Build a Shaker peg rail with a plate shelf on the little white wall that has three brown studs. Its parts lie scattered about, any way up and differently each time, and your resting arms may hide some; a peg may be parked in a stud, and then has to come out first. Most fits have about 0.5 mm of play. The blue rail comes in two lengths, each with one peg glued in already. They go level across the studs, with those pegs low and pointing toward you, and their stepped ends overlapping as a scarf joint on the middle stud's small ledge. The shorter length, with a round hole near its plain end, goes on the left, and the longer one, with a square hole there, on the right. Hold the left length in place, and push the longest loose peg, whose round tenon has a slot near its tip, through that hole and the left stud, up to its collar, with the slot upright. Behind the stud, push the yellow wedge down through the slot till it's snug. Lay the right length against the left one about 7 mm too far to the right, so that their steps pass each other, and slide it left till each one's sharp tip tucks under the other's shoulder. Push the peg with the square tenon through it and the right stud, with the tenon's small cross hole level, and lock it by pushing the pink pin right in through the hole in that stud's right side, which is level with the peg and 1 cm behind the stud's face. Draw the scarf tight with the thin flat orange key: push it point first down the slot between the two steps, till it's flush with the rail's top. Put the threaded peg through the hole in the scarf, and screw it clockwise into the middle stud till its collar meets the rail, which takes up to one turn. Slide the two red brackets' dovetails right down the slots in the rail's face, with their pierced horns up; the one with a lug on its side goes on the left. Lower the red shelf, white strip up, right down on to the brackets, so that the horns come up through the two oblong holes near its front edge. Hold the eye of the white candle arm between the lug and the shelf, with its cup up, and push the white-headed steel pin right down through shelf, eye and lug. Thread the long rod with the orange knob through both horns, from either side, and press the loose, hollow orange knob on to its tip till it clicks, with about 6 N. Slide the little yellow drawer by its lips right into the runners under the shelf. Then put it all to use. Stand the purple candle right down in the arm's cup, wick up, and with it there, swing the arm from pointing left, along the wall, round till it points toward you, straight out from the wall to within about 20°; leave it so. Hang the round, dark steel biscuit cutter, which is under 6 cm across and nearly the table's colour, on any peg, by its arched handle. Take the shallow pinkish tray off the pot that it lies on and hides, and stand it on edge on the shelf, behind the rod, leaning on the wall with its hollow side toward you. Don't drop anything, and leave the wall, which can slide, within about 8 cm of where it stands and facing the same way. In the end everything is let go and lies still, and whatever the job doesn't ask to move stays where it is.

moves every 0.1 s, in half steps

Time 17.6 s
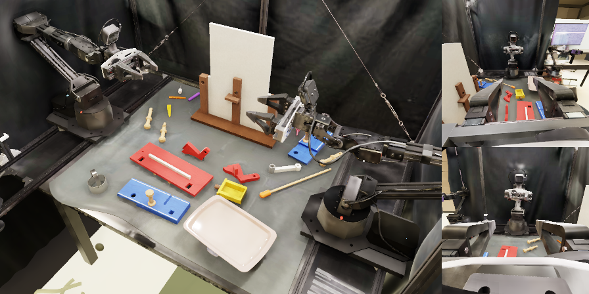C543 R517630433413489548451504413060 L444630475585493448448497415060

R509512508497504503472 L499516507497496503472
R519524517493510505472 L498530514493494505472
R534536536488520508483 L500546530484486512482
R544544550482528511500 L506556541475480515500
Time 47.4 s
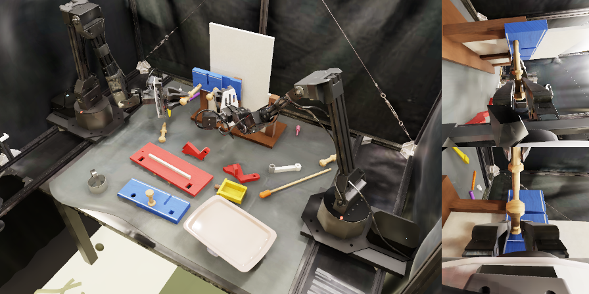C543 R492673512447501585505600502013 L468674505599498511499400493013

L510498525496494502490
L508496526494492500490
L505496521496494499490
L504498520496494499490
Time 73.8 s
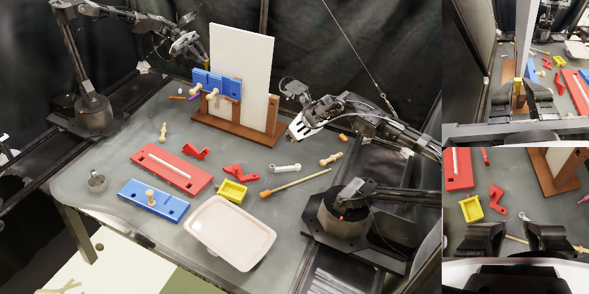C543 R546663437460580545429504430024 L484653535578539451448496414016

L501504501
L501504501
L500506500
L500508500
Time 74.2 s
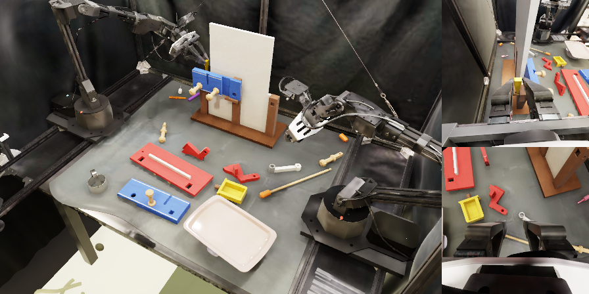C543 R546663437460580545429504430024 L484653534578539451449496414016

L500508500
L500506503
L500506503
L500506503
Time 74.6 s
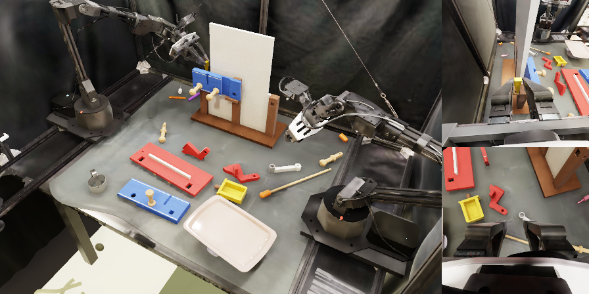C543 R546663437460580545429504430024 L484654534578539451449496414016

L500504503
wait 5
L500504500
L497506500
L497508503
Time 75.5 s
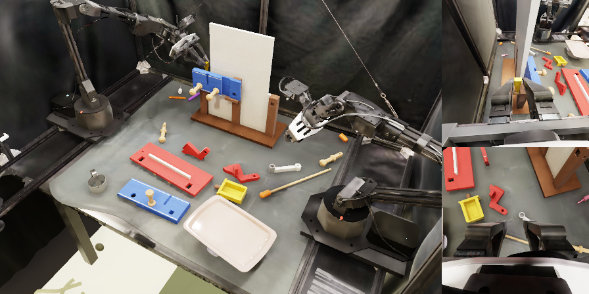C543 R546663437460580545429504430024 L484655535578539451449496414015

L499510501499498501490
L497514500
L499516499
L497514500
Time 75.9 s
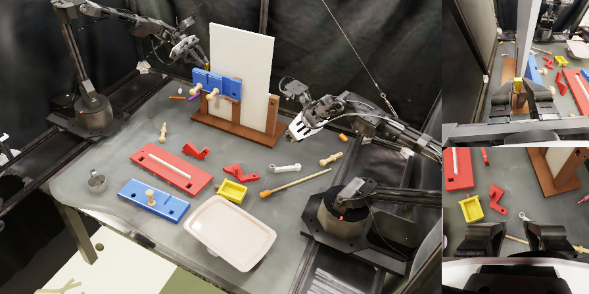C543 R546663437460580545429504430024 L484657535579538452450495414015

L497516500
L499516499
L499514499
L499514499
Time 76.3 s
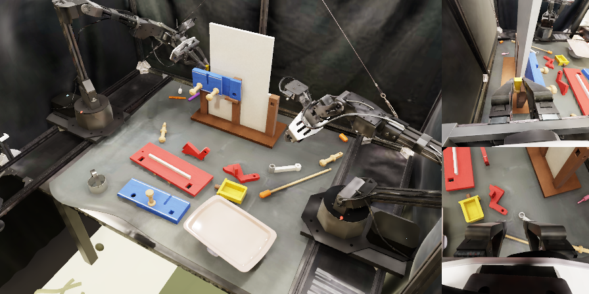C543 R546663437460580545429504430024 L484659535579538452450495413015

L497516497
L496514499
L497512497
L497514497
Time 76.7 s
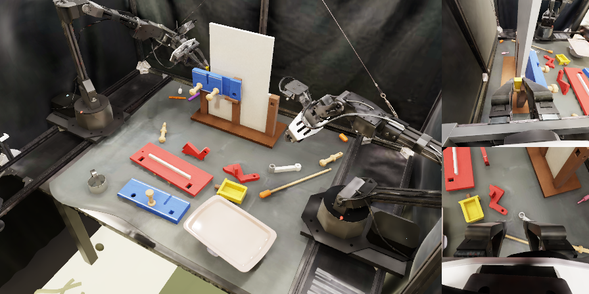C543 R546663437460580545429504430024 L484660535579538452450495413015

L496516499500502503490
L494514497
L494514497
L496516499502502504490
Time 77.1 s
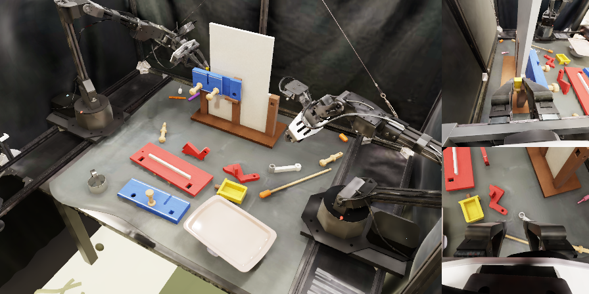C543 R546663437460580545429504430024 L484661535579538452450495413015

L496516499
L496520499
L494524497500504506490
L493524496500504506490
L494522497502502504490
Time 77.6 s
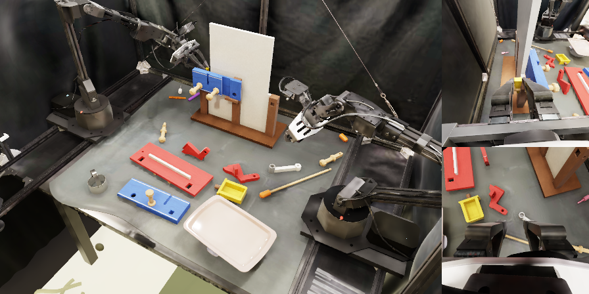C543 R546663437460580545429504430024 L484661535579538452450495414015

L494522497502502507490
L494520497500502506490
L493520499500502506490
L494520497500502506490
L494522497502502507490
L494522497502502507490
L494520497500502506490
R510510507497508500508 L497510500500500503514
R519518512494518500508 L500500503500500500512
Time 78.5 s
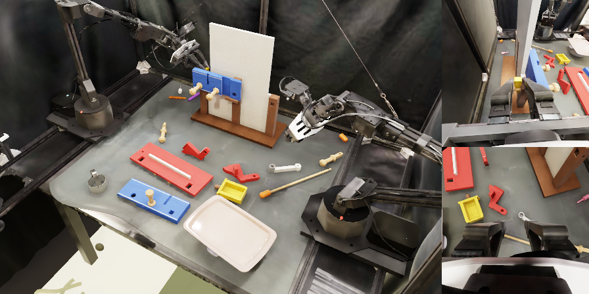C543 R547663438461580545427504431029 L484662535579538452450495414021

R537534522490534499505 L500502503500500500510
R547546529486546498500 L500496503
R560552541483562498500 L496492504
R567556545480572498500 L490488508
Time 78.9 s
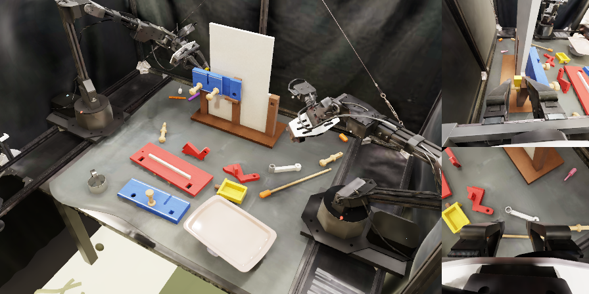C543 R555670443476584548410498457031 L484663535579539452450495414026

R570556547479580500500 L488482511
R571556550479582500500 L486480512
R570554547480582501500 L480468517
R572554543480582501500 L473458521
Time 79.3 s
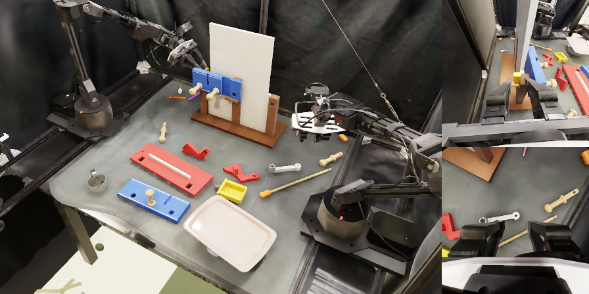C543 R567680451498591542400495507031 L481661536578539451449494414026

R574554537482582502500 L471454523
R573550536485584502500 L477452522
R574548532489582501500 L488464513
R572546530490578499500 L495474509
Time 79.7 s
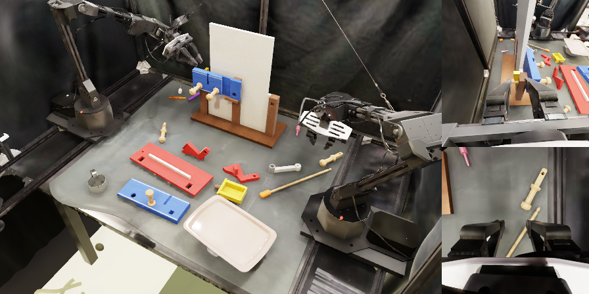C543 R580690456516595528418497557031 L477657539578539451450494414026

R567540528493570499500 L500482506
R562534527494562497500 L500482506
R548532524496546496500 L502482507
R539532522497532497500 L500484506
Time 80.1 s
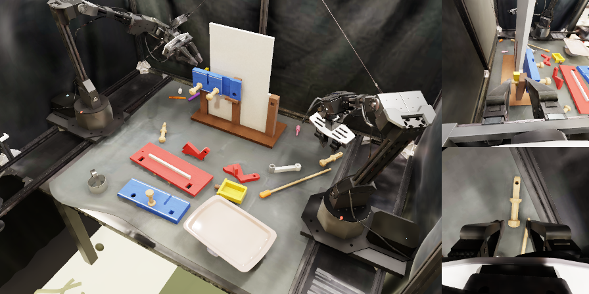C543 R589698460525596516443501582031 L477656539578539451449494414026

R525532514499516499500 L500486506
R516532509501508499500 L500492503
R507518507 L500496503
R506508500
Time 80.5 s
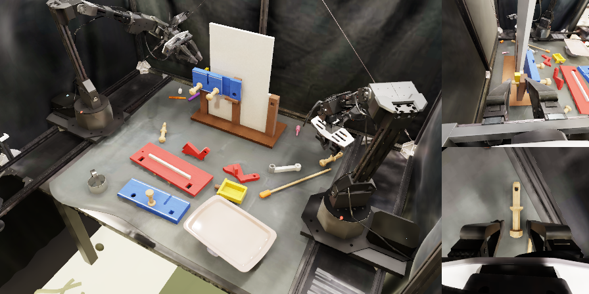C543 R591703462526596514447502585031 L477655539579538452450495414026

R505500494
R505498494
R505498494
R504498496
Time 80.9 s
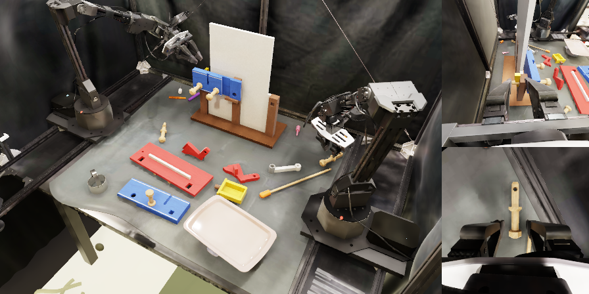C543 R592703461526596514447502585031 L477655539579538452450495414026

R503496497
hold
hold
hold
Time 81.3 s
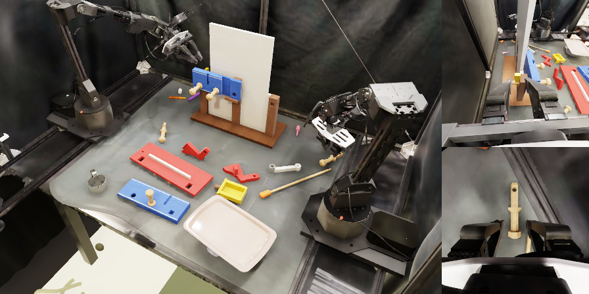C543 R592703461526595514447501585031 L477655539579538452450495414026

hold
L498494487504504498500
L496488475510508498500
L488472451519516493500
L484466429528524490500
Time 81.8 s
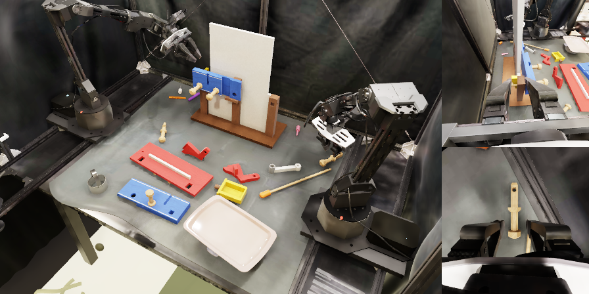C543 R592703461526595514447502585031 L476650536578540451446503416026

L478464402539538487500
L476472387543546488500
L477486377545556489500
L478496375546560491500
